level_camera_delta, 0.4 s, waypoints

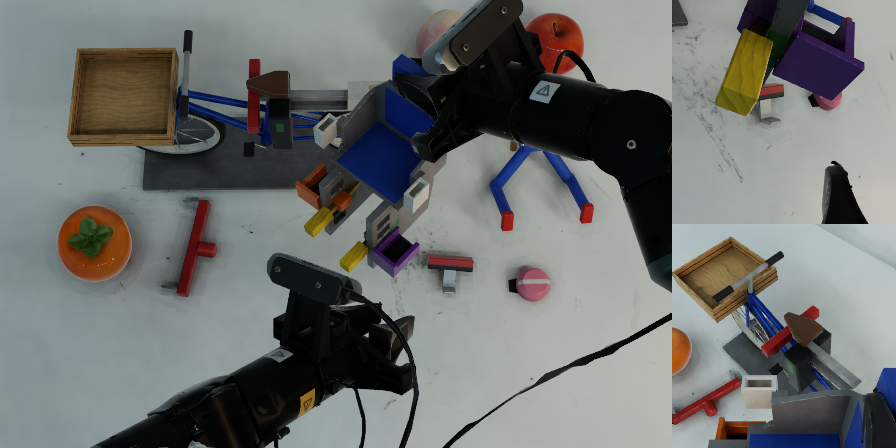R 69 632 365, -65 56 52, 67 8 74, 14. L 49 757 178, 64 60 49, 77 -47 -43, 30. Camera 934, 0 94 34, 100 0 0

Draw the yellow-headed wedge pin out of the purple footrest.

R495539480509473511486 L539515464503501481499
